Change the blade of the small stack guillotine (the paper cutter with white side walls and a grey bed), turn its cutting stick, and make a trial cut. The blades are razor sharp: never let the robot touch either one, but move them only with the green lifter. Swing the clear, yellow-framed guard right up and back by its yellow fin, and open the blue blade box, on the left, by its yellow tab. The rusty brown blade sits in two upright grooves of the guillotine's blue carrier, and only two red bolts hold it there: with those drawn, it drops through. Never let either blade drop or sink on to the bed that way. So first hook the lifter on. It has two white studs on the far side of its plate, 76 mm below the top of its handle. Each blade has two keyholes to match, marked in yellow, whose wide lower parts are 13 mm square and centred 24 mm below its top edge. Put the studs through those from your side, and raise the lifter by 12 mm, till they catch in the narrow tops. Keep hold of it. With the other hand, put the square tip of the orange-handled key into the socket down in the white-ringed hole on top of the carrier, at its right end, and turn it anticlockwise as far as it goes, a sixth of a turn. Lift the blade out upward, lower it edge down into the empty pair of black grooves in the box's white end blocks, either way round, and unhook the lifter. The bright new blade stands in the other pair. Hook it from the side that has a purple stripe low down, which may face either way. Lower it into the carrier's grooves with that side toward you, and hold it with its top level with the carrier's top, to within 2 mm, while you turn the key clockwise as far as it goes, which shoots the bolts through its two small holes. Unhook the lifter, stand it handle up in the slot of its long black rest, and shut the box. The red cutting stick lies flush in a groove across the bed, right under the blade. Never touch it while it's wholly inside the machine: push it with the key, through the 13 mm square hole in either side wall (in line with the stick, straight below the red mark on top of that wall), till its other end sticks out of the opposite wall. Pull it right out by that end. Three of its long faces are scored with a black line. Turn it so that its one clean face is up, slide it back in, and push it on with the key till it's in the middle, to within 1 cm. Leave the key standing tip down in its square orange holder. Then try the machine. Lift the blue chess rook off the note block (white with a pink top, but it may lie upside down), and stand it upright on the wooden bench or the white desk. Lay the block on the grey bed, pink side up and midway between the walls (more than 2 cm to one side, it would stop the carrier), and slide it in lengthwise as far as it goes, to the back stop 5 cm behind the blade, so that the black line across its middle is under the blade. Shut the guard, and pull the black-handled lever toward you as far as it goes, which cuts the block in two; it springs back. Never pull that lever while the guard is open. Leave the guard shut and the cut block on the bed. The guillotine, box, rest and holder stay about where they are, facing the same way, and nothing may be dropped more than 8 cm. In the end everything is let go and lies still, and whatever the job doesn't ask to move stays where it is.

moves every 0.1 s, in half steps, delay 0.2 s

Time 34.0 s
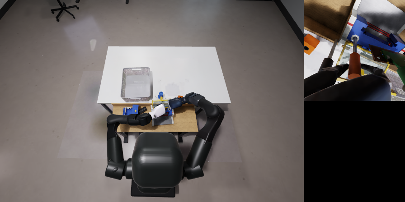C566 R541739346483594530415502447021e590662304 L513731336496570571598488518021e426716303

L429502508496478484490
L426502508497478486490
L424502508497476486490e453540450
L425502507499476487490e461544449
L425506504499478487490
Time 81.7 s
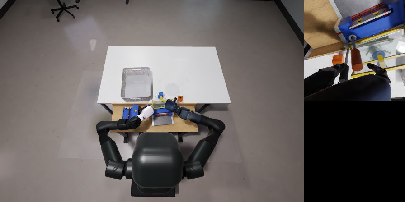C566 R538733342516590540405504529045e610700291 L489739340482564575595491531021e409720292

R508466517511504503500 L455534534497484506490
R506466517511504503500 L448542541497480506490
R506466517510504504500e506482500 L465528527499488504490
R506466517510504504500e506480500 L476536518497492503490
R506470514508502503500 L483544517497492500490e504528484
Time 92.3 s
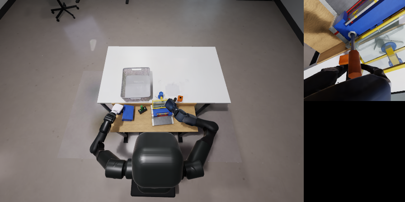C566 R541739346525588539416500554018e605712291 L426775343498600502530499595000e397741257

L489534494499498501500
L490534496
L496524496
L499514496
L499492496
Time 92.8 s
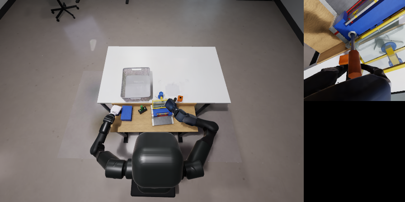C566 R541739346525589539416500554018e605711291 L422782343497600502528499596000e397741255

L497476497
L497466500
L494474503503498500500
L496476504
L499480501
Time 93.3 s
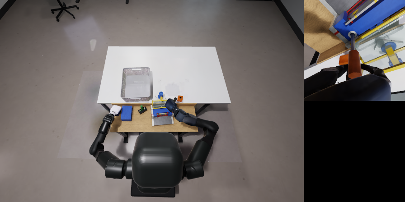C566 R541739346525589539416500554018e605711291 L422778342496600501528500596000e396741255

L499480501
L499482501
L499482501
L497482503
L497482503
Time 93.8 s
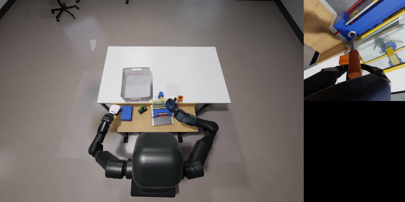C566 R541739346525589539416500554018e605711291 L422774341497600501528500596000e395739256

L499488501
L500494503
hold
hold
hold
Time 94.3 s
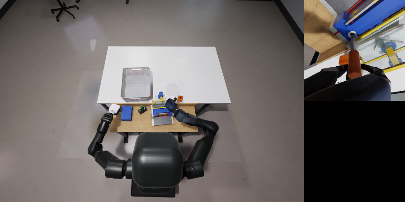C566 R541739346525589539416500554018e605711291 L422772342496600502528499596000e395739256

hold
R500500500500500500531 L530496499501500499534
R500500500500500500531 L559492497504502499534
R500500500500500500521 L581492499506504497520
R499500499500500500506 L555496499503504497505
R493500493504498496500 L555498499504502496500
R487500487507496493500 L562498497506500494500
R483502483507496493500 L582500495504502490500
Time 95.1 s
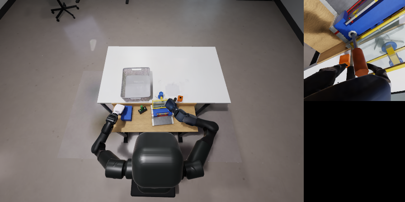C566 R542738346527587540416501555039e604712291 L433770342498600504527496596028e401744258

R480502483507496493500 L582506492503500492500e568550500
R479504482507496493500 L581510490503498492500e579554497
R476504482507494493500 L588514489501498487500
R482502487504496496500 L583520482499496490500
R489502491 L579522480497496494500
